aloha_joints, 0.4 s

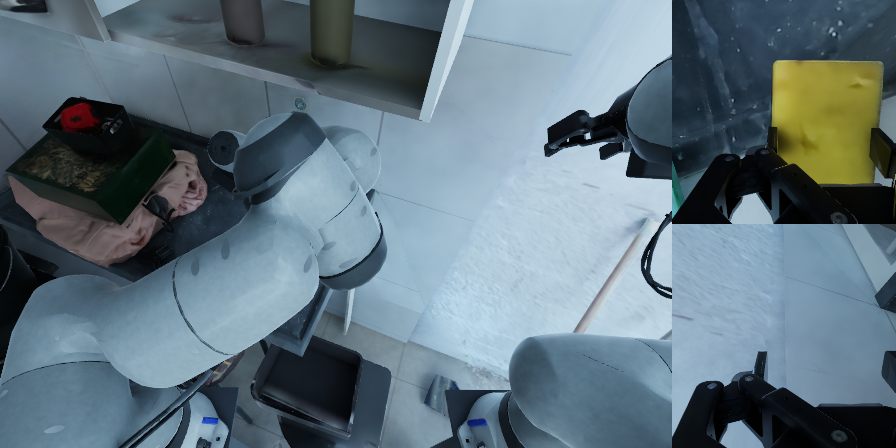R joints -4 -64 -8 -161 -2 125 -6, 345 -364 541, 47 2 -88, 2 100 3, 88. L joints -71 64 61 -115 -132 151 114, 685 231 210, 70 -4 -72, 42 83 36, 69. Camera -93 30 888, 63 -2 -78, 0 -100 2
[-1.231, 1.120, 1.069, -2.012, -2.305, 2.633, 1.988, 0.79, -0.073, -1.109, -0.137, -2.811, -0.036, 2.185, -0.099, 1.00]

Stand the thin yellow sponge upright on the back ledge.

[-1.238, 1.060, 1.085, -2.109, -2.690, 2.361, 2.106, 0.33, -0.073, -1.109, -0.137, -2.811, -0.036, 2.185, -0.099, 1.00]
